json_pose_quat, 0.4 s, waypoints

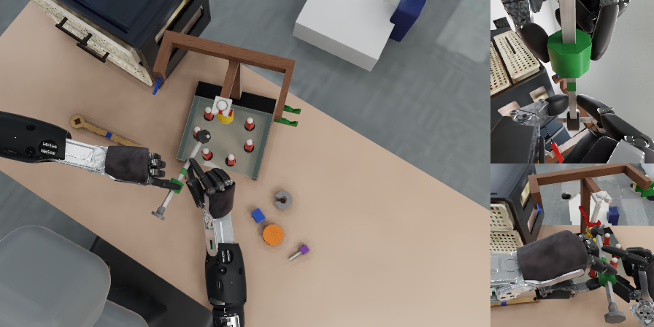R 385 -52 195, 56 69 45, 2 -55 83, 7, tips 23 34 156, 9 50 147, -2 34 79, -16 33 80, -26 24 71. L 322 -48 197, 19 -83 -53, 1 -54 84, 26, tips -23 23 161, -10 59 148, 2 34 81, 17 32 80, 27 23 72. Camera 226 -231 1097, 21 8 -97, 39 -92 1
{"right": {"position": [0.385, -0.052, 0.195], "rotation": [0.133, 0.263, 0.454, 0.841], "gripper": 0.007, "thumb": [0.023, 0.034, 0.156], "index": [0.009, 0.050, 0.147], "middle": [-0.002, 0.034, 0.079], "ring": [-0.016, 0.033, 0.080], "little": [-0.026, 0.024, 0.071]}, "left": {"position": [0.322, -0.048, 0.197], "rotation": [0.477, 0.874, 0.050, 0.081], "gripper": 0.026, "thumb": [-0.023, 0.023, 0.161], "index": [-0.010, 0.059, 0.148], "middle": [0.002, 0.034, 0.081], "ring": [0.017, 0.032, 0.080], "little": [0.027, 0.023, 0.072]}}

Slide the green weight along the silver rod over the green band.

{"right": {"position": [0.384, -0.052, 0.195], "rotation": [0.132, 0.261, 0.454, 0.842], "gripper": 0.000, "thumb": [0.023, 0.034, 0.157]}, "left": {"position": [0.354, -0.049, 0.195], "rotation": [0.477, 0.874, 0.052, 0.084], "gripper": 0.000}}
